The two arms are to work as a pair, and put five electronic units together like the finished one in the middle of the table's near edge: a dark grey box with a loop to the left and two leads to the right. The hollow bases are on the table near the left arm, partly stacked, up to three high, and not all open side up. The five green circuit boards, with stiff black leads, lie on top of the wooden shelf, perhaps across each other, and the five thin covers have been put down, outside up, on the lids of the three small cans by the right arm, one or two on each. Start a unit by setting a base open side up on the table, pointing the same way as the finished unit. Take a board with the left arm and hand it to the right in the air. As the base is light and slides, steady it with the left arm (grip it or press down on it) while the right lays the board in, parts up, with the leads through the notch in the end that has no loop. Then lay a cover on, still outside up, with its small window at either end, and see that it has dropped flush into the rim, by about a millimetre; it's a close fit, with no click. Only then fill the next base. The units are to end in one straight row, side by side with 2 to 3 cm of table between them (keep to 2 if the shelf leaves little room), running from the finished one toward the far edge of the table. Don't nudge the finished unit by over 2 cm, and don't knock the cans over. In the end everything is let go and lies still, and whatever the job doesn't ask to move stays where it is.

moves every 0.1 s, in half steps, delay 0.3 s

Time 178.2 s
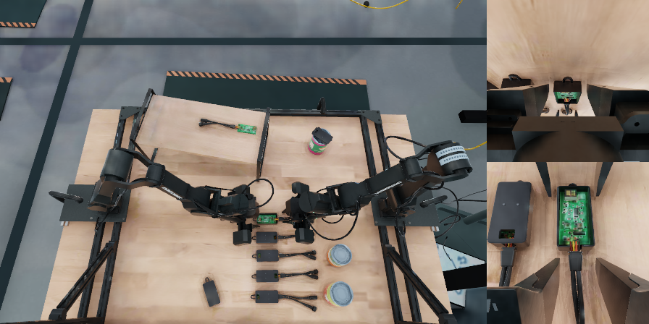C565 R538748316437577499498500600027 L519752317570571503495501600047

R562458613495540476500 L464482428428444530500
R562456613493538476500 L466488428432440534500
R562454611491538477500 L468492428438434537500
R562456611489538477500 L468492428442430539500
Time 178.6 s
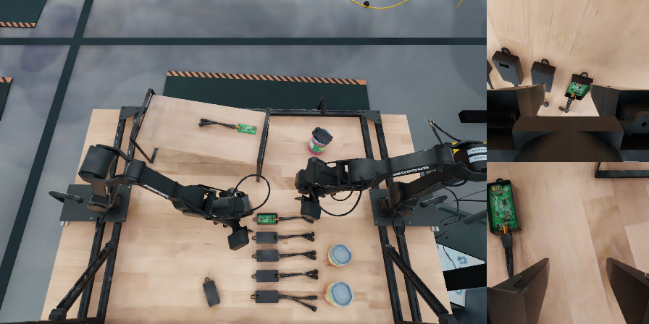C565 R549737335450586512520498598044 L511745311563577499479519596055

R560456611487538481500 L468492426450426541500
R560456609485538481500 L468492428455426546500
R555462597485534483500 L468490428461424546500
R547464587487530487500 L468490428467422546500
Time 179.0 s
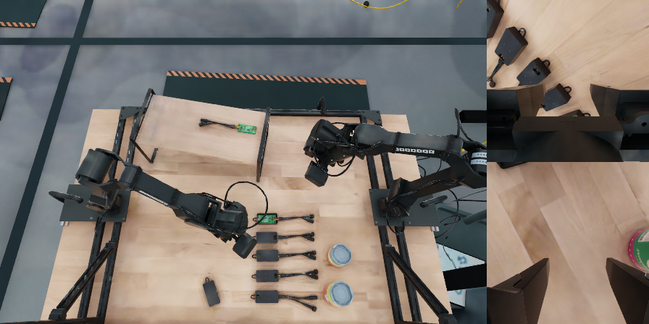C565 R562727360471594518548498587044 L503743295543589486428543554055

R535474564488522491500 L471492434476426543500
R529478552490518493500 L475494443482432539500
R515488527494508496500 L480494455488448529500
R506496508 L486494465493460524500
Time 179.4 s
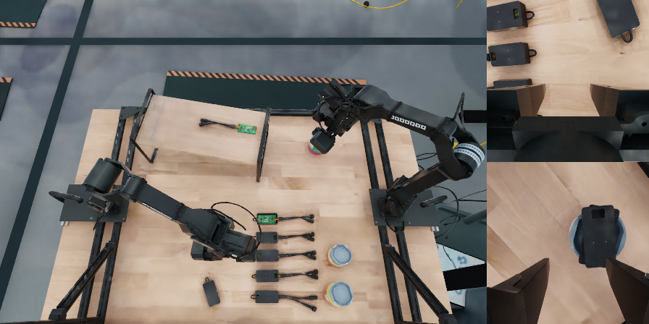C565 R572719379485598514567500574044 L497742280521596481402521498055

L495496482497480512500
L500496492498494504500
L502496500
L502496498
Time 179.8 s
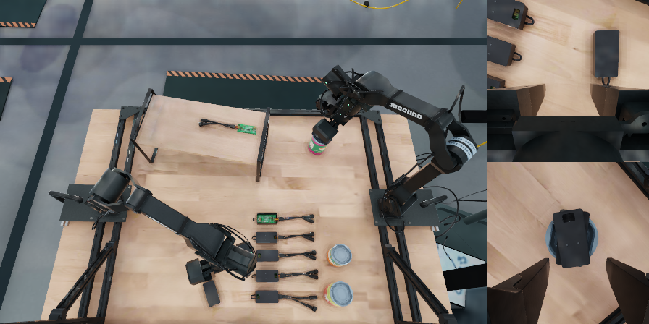C565 R575717383488599511571500571044 L493742272508598480407500464055

L504496498
L504496498
L502496498
L502496498
hold
hold
L502496498
L502496498
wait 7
R496526504502488500500 L487508487
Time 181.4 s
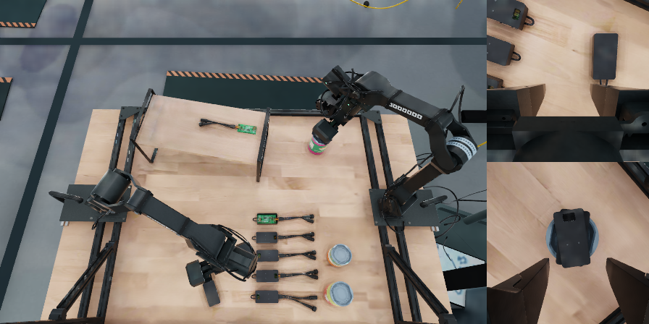C565 R575717383488599511571500571044 L493741272507598480407499463055

R492552506502476500500 L471514472
R492558506500476500500 L454524459500498500500
R494548504500482500500 L448528455
R498538502500492500500 L458534464
R500534500 L473538477
R500518498 L490536493
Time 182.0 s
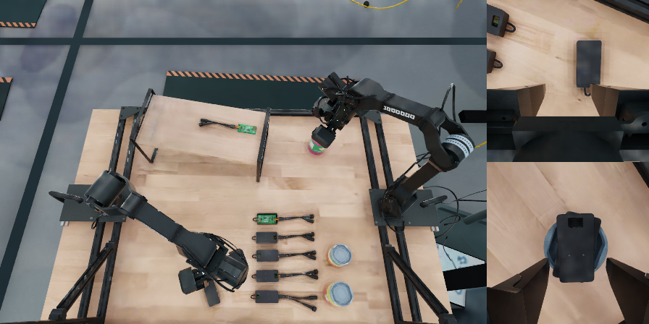C565 R573726384487599510561500580044 L486744266508598479407499463055

R498506500 L494534498
L500518502502498502460
L498508502502498502460
L500502500500498500460
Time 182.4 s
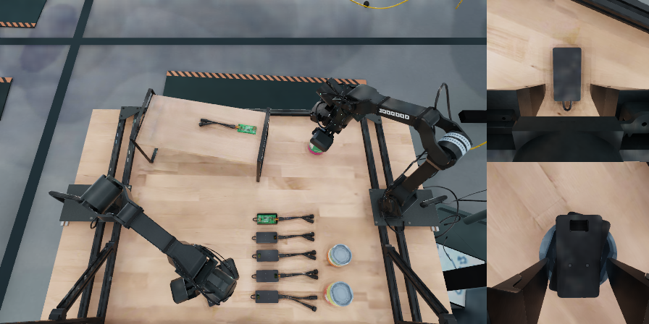C565 R573731384486599510559500581044 L482751262508597479407500463055

L498504502500500500466
L500502500500500500466
L500502500500500500466
hold
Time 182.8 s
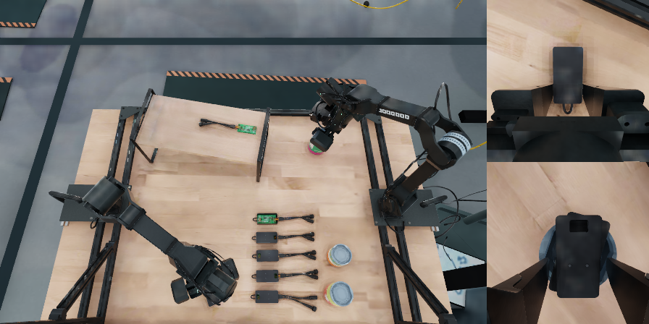C565 R573731384486599510559500581044 L481752262508598480407499462035

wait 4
R500500500500500500460 L500474504500504496490
R500500500500500500460 L500446506500508492490
R500500500500500500467 L507432520502532470490
R500500500500500500467 L512438533503556448490
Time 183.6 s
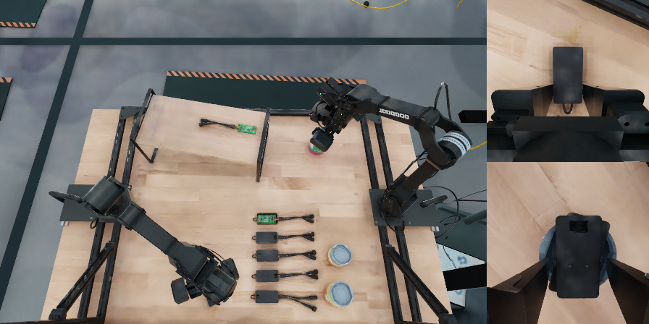C565 R573731384486599510559500581039 L482752262508597479407500462035

R500500500500500500467 L516446545511564437490
L516448545518564433490
L516448547526558431490
L516448545530556430490
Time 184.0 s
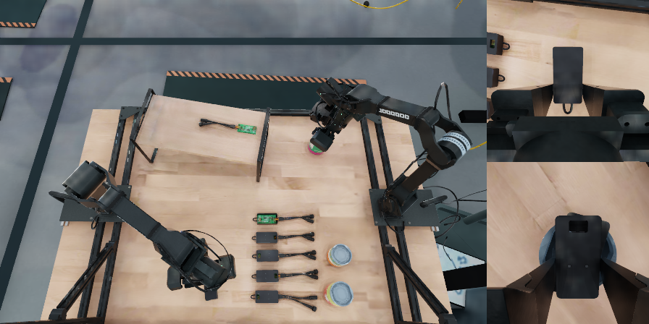C565 R573731384486599510559500581034 L483740267526594476404524487035

L516448547538550430490
L515446549542546430490
L515444551550538431490
L513444549554532431490
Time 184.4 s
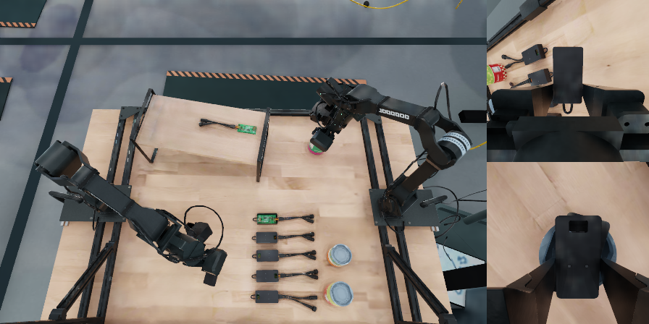C565 R573731384486599510559500581034 L486731275554580474424559526035

L513442549560524431490
L513442551564518431490
L513442553568508436490
L511440551569502438490
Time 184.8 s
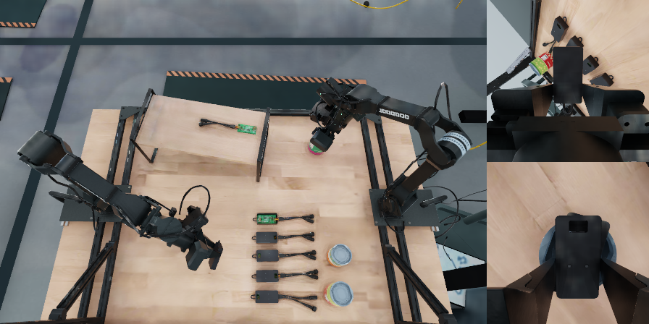C565 R573731384486599510559500581034 L489719285583552478476568569035

L510446547565494447490
L508454542558490455490
L508464534546488466490
L506470530540488472490
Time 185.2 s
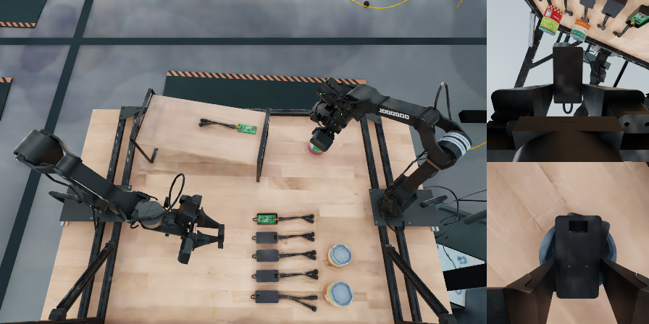C565 R573731384486599510559500581034 L492708294597522487503539592035

L503484512521494485490
L500496504506498494490
hold
hold
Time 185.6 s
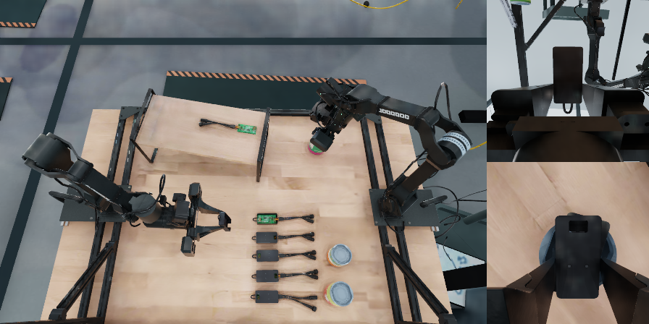C565 R573731384486599510559500581034 L494700302600497498502501600035

hold
hold
R496478494500498500490
R493458486
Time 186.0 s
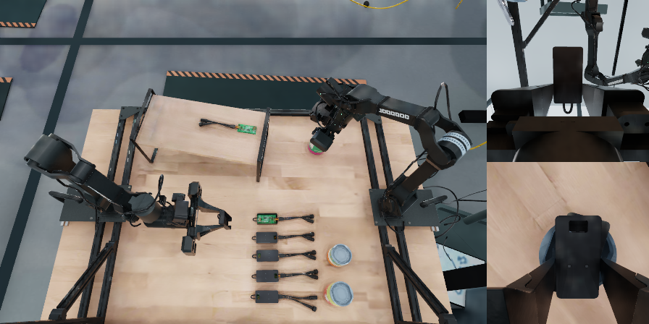C565 R573731384486599510559500581034 L494700302600496498502501600035

R467476452502486500490
R448506419500478498490
R433524400500472500490
R433526398500472500490
R433528396500472500490
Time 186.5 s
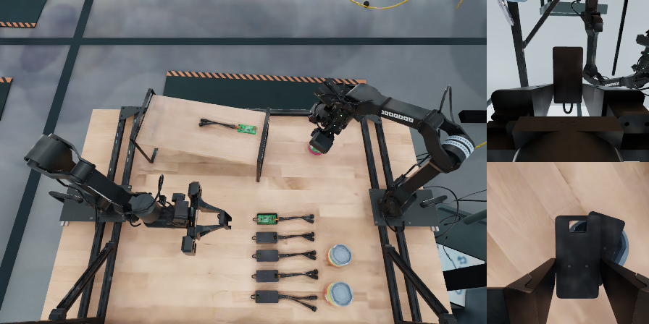C565 R569727378486599509553500585034 L494700302600496498502501600035

R431528396500470500490
R431528398500472500490
R431526398500472500490
R431526398500472500490
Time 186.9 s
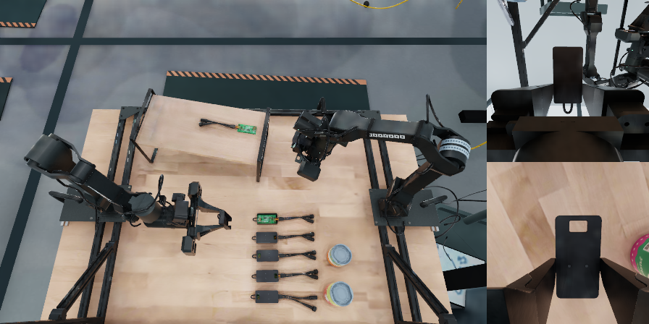C565 R558731360485599506538500593034 L494700302600496498502501600035

R431526398500472500490
R433524400500472500490
R437522406500474502490
R452522429500480502490
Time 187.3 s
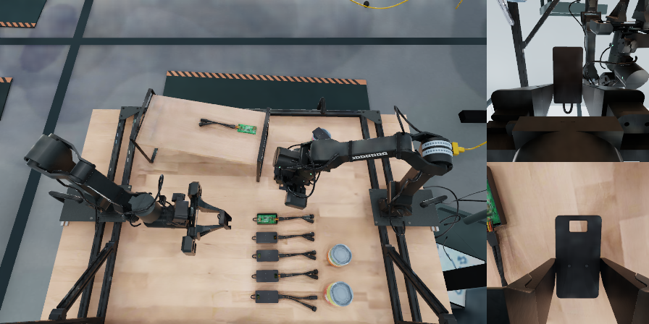C565 R544737339484599503519500598034 L494700302600496498502501600035

R465524450500486500490
R477526477500494500490
R486530491
R496520498
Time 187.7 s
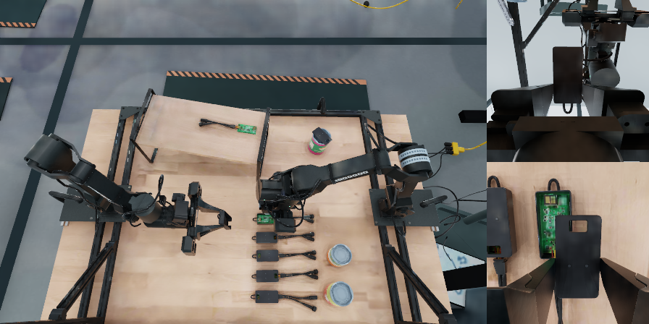C565 R532742320483599500500500600034 L494700302600496498502501600035

R500510498
hold
hold
hold
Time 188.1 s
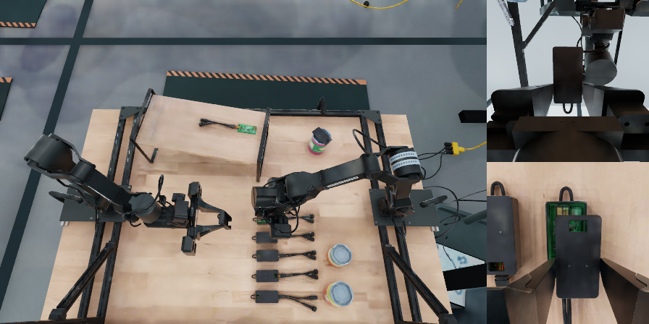C565 R530747318483599500498500600034 L494700302600496498502501600035

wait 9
R492504496
R485506489
R481506489
R486506491500498500490
R492508496
R496508498
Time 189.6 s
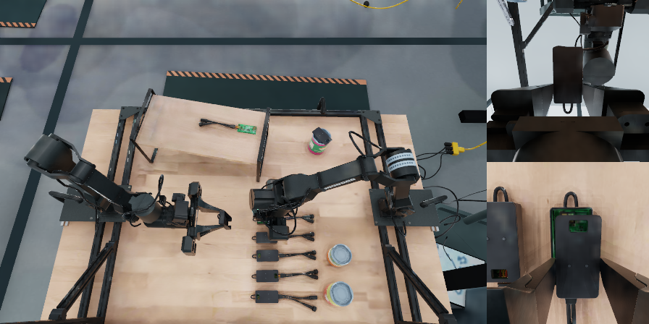C565 R528748317484599500498500600034 L494700302600496498502501600035

R498504500
hold
hold
hold
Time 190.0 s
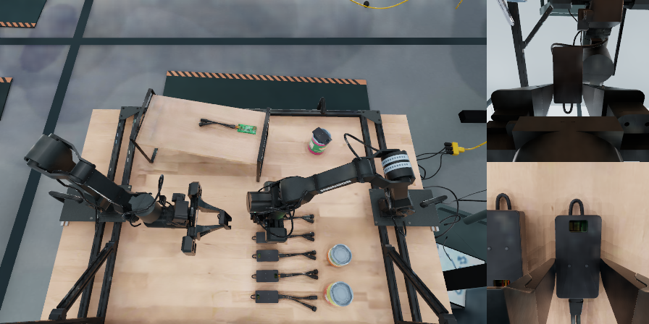C565 R527749316484599499498500600034 L494700302600496498502501600035

R500500500500500500514
R500502502500500500511
R500502502500500500510
hold
hold
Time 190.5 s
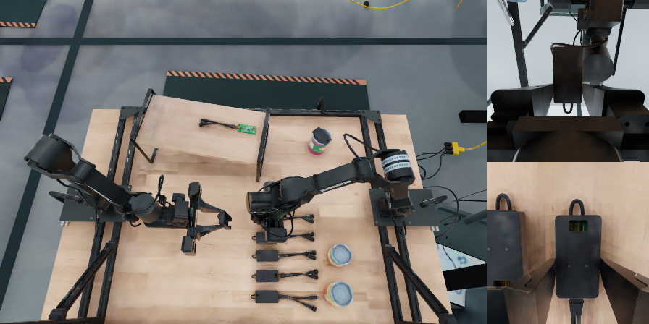C565 R527749316484599499498500600039 L494700302600496498502501600035

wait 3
R498508500
R500516498
R500512500
R500504500
hold
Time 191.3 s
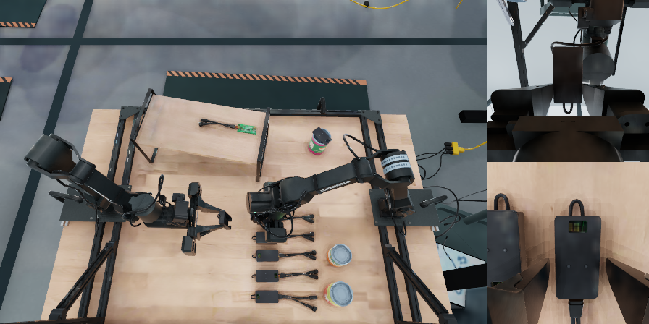C565 R527751316484599499498500600044 L494700302600496498502501600035

hold
R500500498500500500487
R500500498502500500487
R500500500500500500491
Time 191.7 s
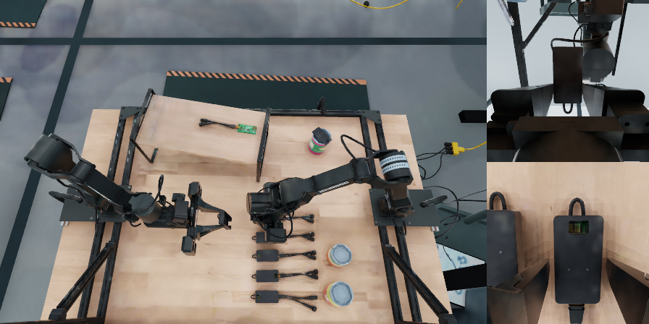C565 R527752316484599499498500600044 L494700302600496498502501600035

R500498500500500500495
R500500500500500500509
R498500500500500500509
R500500500500500500507
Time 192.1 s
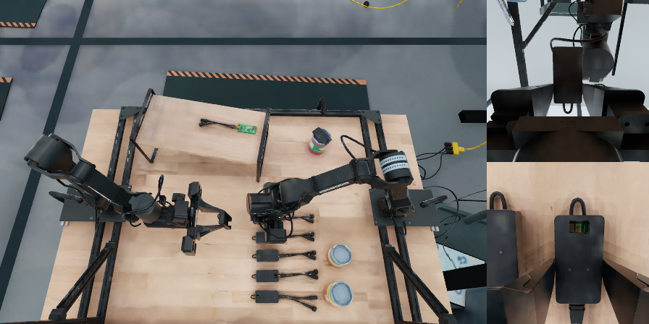C565 R527752316484599500497499600035 L494700302600496498502501600035

hold
hold
hold
hold
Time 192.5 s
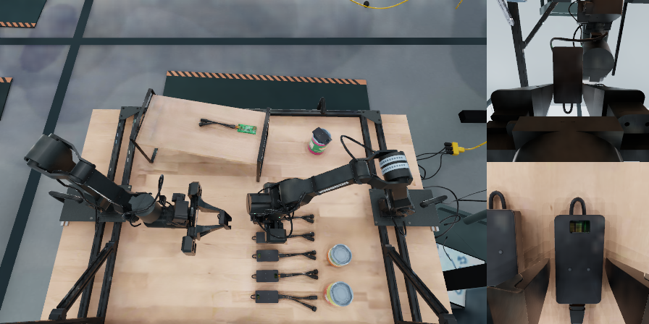C565 R527752316484599500497500600043 L494700302600496498502501600035

R488484499
R476466499
R450472497500502502478
R434490498500502502478
R446502499500502500486
R468506500
R488514499
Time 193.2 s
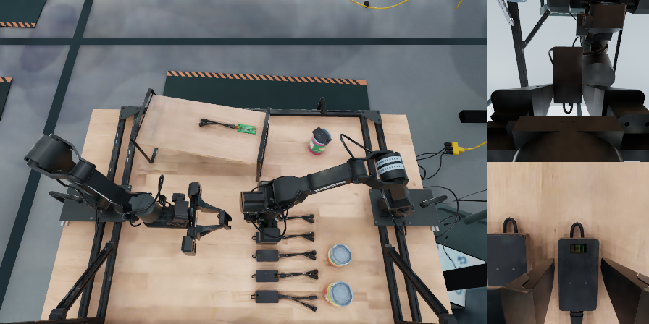C565 R520748316483599500498500600030 L494700302600496498502501600035

R494518500
R502514502
R506506502
R506502500
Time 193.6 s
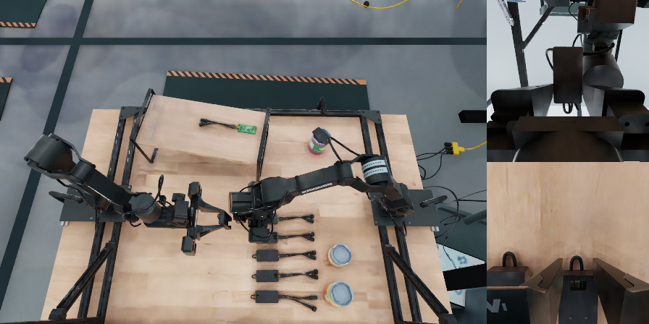C565 R514750316484599500498500600022 L494700302600496498502501600035

R506498500
R506498500
R506498500
hold
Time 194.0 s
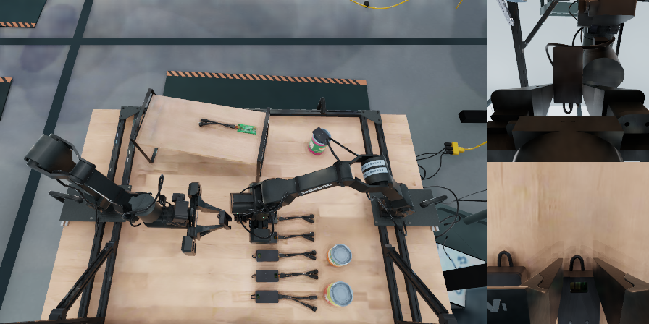C565 R515751316484599500498500600022 L494700302600496498502501600035

hold
R496498500
R494496500
R494484500500500502522
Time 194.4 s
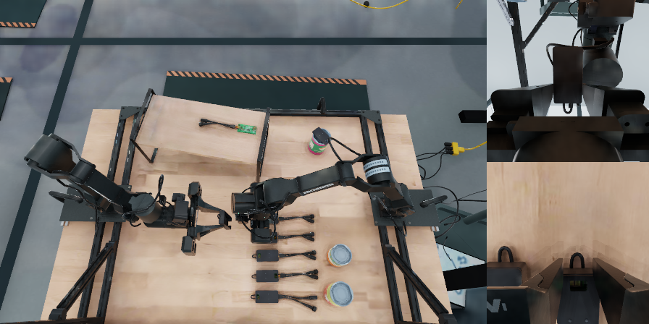C565 R516751316484599500498500600022 L494700302600496498502501600035

R498478500500500502522
R518486501500500500514
R538498500
R530514502
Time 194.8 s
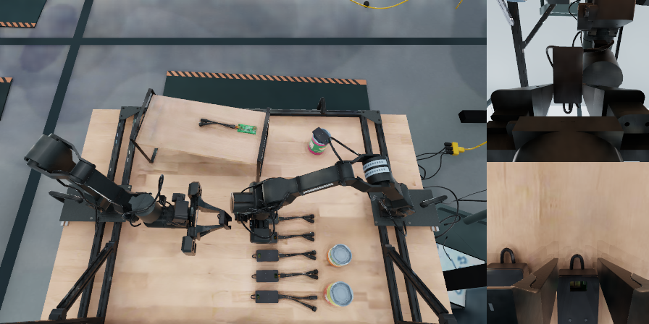C565 R515749316484599500498500600035 L494700302600496498502501600035

R510520501
R498516500
R500516500
R498508500
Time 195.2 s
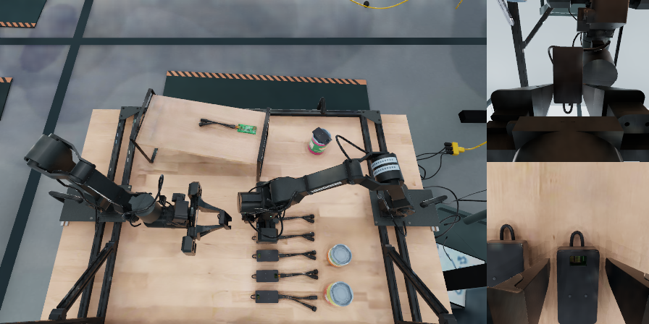C565 R520749316484599500498500600043 L494700302600496498502501600035

hold
hold
hold
R498498500500500500487
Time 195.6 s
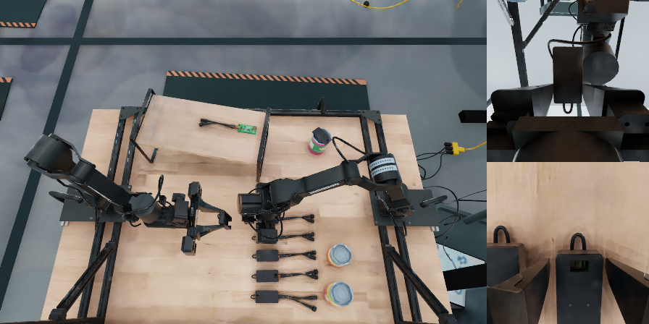C565 R520752316484599500498500600043 L494700302600496498502501600035

R498500500500500500487
R500500502500500500491
R502500502500500500495
R502500500500500500509
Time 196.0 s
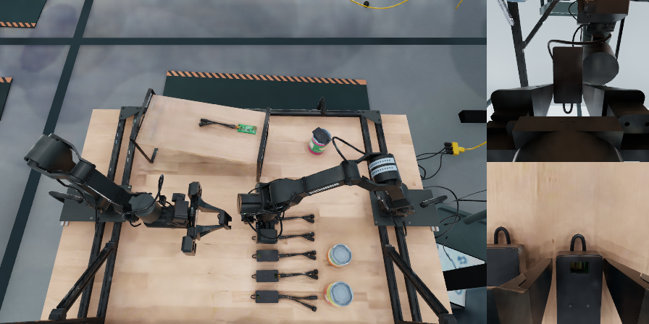C565 R520752316484599500498500600039 L494700302600496498502501600035

R500500500500500500509
R500500500500500500508
hold
R526502501
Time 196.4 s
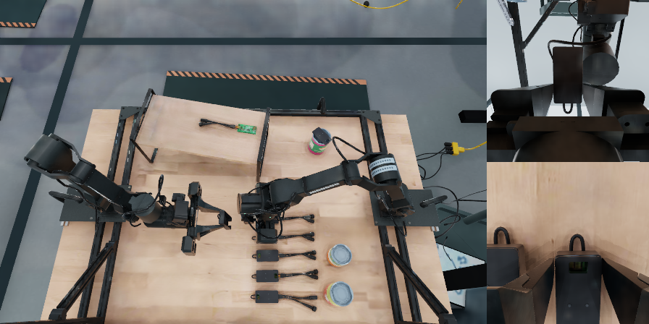C565 R520752316484599500498500600039 L494700302600496498502501600035

R550502501
R538502502
R512500501
hold
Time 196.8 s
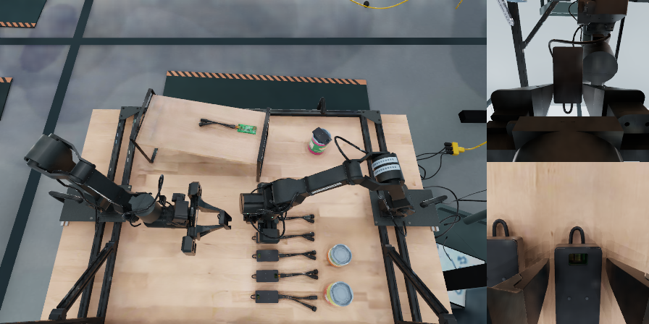C565 R523752316484599500498500600044 L494700302600496498502501600035

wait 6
R498474498500500502500
R500450498500500504500
R479424489504496536514
R463414480507492564514
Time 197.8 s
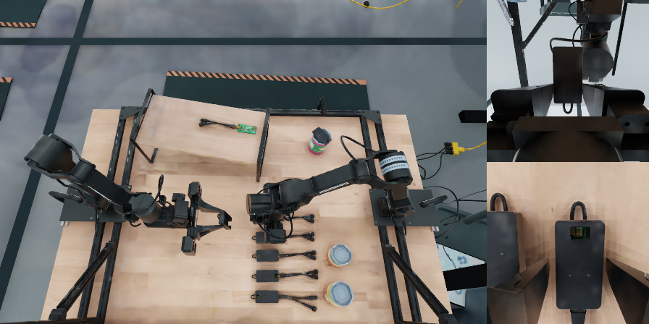C565 R526751316483599500498500600044 L494700302600496498502501600035

R455414472508492581509
R456414470505496584500
R457416472501500586500
R457414472497500588500
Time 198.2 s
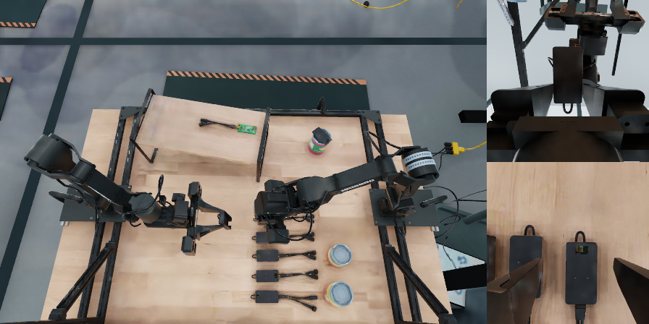C565 R523739314462593501496497600056 L494700302600496498502501600035

R459416472493502584500
R461418474492506582500
R459434476490504566500
R457452484491504550500
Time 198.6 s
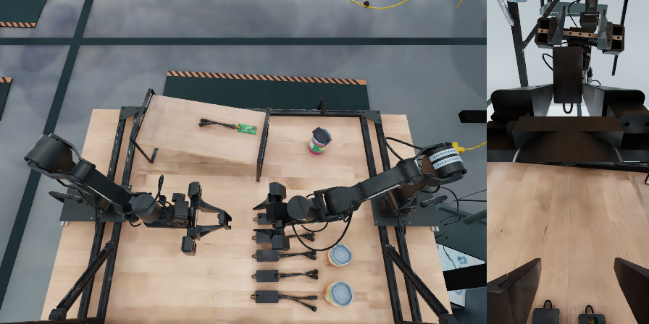C565 R512721307413549501497494600057 L494700302600496498502501600035

R444470491494502530500
R438484495497500514500
R448494499
R460502502
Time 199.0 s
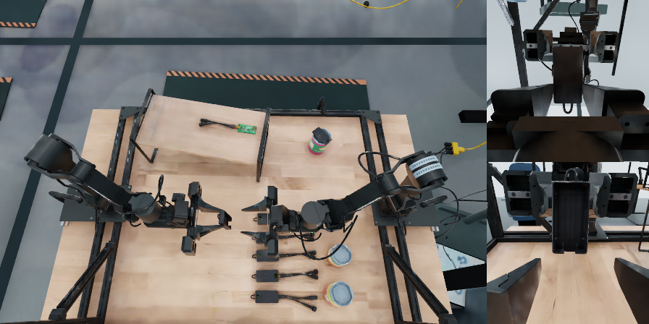C565 R502709303400509502502500600057 L494700302600496498502501600035

R480500501500500500460
R492500500500500500460
R500502498500500500460
R500500500500500502466
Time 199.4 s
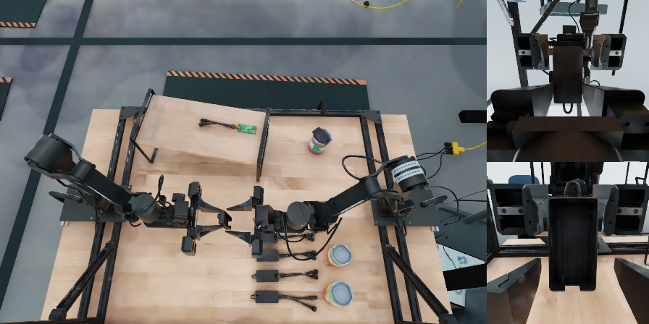C565 R493708303400505502502501600052 L494700302600496498502501600035

R500504500500500500466
R500502500500500500466
hold
hold
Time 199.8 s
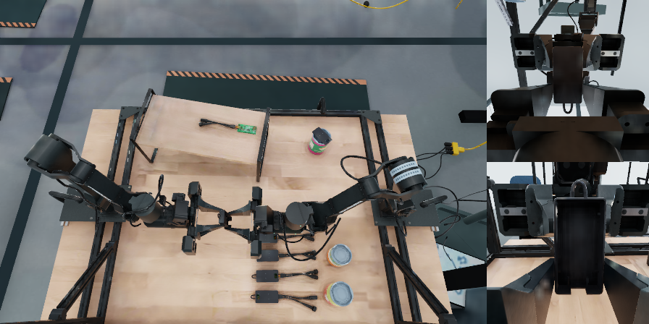C565 R493708302400505501501501600035 L494700303600496499501501600035

hold
hold
L500498500500500500520
L500500500500500500520
L500500502500500500518
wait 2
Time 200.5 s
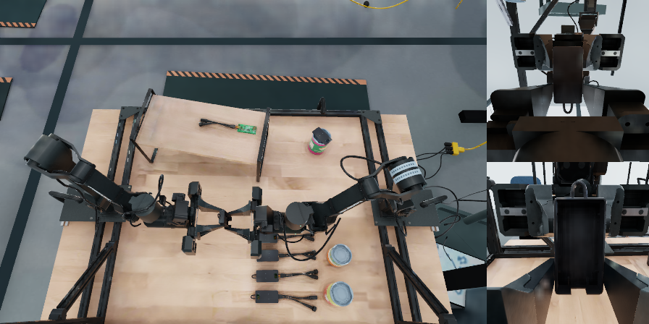C565 R493708302400505501501501600035 L494700303600496499501501600044

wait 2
R526502503500502496490 L474502501
R554508505502502492490 L448504501
R569542528510500462490 L444510531477494515500
R569574550518500433490 L455510560452490529500
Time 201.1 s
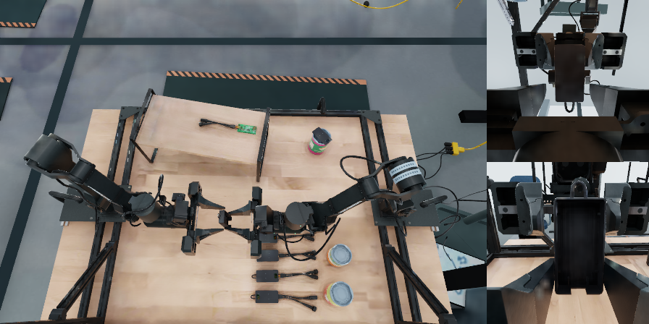C565 R493708302400505502502501600035 L493699302600496498502501600054

R571598566517500411490 L484514579432484538500
R568602568513500407490 L508514583424480540500
R568598570503500408490 L520504583422470534500
R570598570497500408490 L518506577422468534500
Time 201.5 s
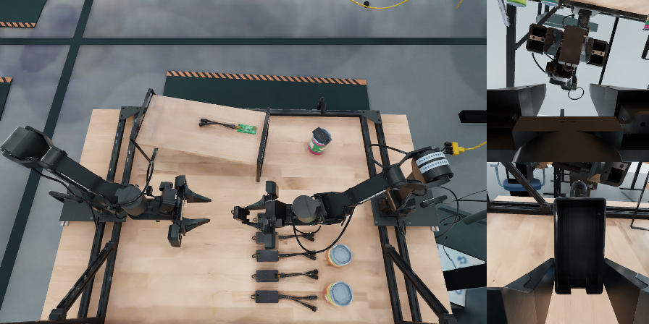C565 R505716308404529504502494600035 L484700308600505502497516599054

R561584561490502419490 L516506575424462532500
R555574551488504429490 L516508573424458530500
R542556536489506447490 L516508567426454528500
R530542530490504459490 L514508567428452526500
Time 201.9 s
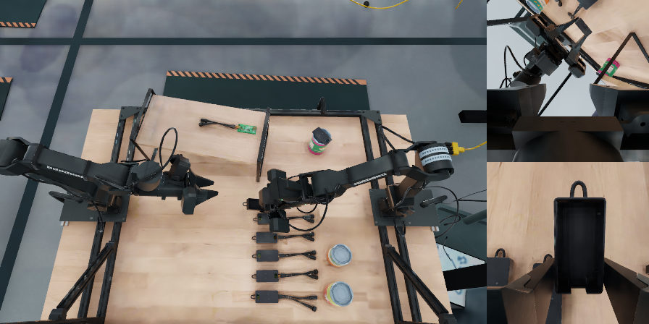C565 R521737324447585505496491600035 L487702326592537510467564570054

R515522515495502480490 L513506565431450522500
R504504504498500494490 L513506565431446522500
L513506561433442520500
L513506561435440521500
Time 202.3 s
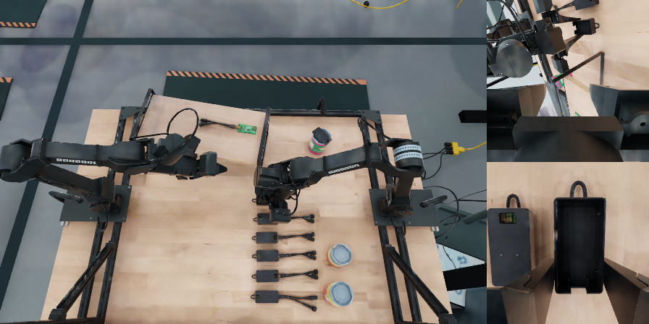C565 R529747331479598500498499600035 L490704340579560514439577516054

L513504559437438519500
L513504559439436519500
L511506557441436519500
L511504555441434517500
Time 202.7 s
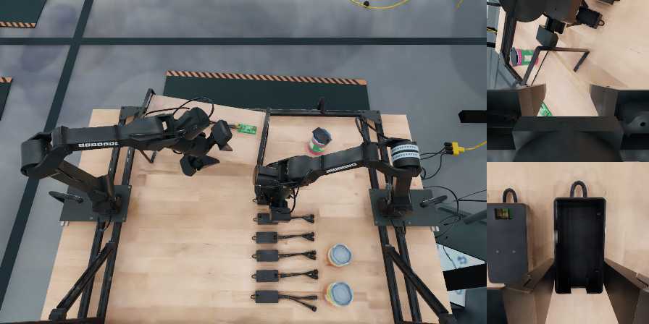C565 R529748331481598500497500600035 L492705351566574512433565463054

L511502549447438515500
L510502543455444514500
L508504536463452512500
L506502532465458510500
